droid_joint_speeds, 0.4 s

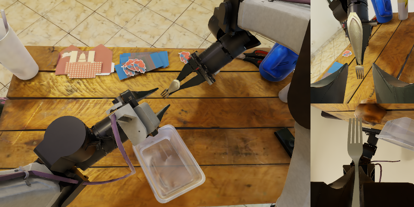R joints 8 127 96 -78 -52 43, 317 -63 115, -32 75 -59, -76 -57 -32, 6. L joints -43 90 18 76 13 19, 271 -28 155, 56 -83 6, -77 -54 -34, 39. Camera 67 1 563, 43 -4 -90, -4 -100 3

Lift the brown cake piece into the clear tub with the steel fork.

[0.00, 0.00, 0.00, 0.00, 0.00, 0.00, 1.00, 0.00, 0.05, 0.04, 0.03, 0.00, -0.01, 0.54]
